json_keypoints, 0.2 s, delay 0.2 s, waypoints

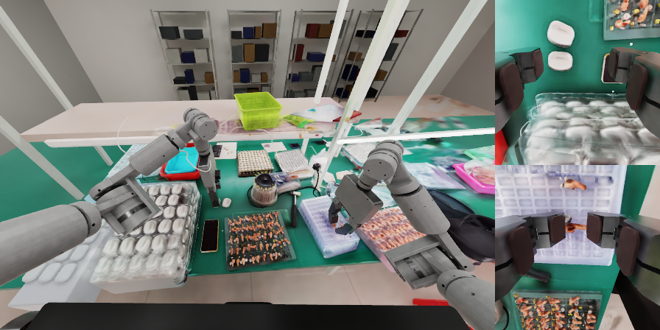R 452 -418 91, 0 -1 -100, -99 -17 1, 30. L 601 167 136, 4 -5 -100, -100 -7 -4, 102. Base. Camera 60 -1 818, 76 1 -65, 1 -100 0
{"right": {"points": [452.7, -417.5, 211.2, 476.7, -414.0, 91.1, 427.6, -422.3, 91.3]}, "left": {"points": [595.2, 173.2, 255.3, 539.9, 162.7, 133.1, 661.2, 171.3, 138.0]}, "base": [0.0, 0.0, 0.000]}

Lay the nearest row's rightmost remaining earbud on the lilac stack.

{"right": {"points": [456.6, -428.3, 190.7, 488.7, -423.4, 70.5, 423.5, -434.4, 70.9]}, "left": {"points": [594.5, 174.4, 254.8, 540.3, 163.2, 132.2, 661.2, 172.2, 138.1]}, "base": [0.0, 0.0, -0.001]}
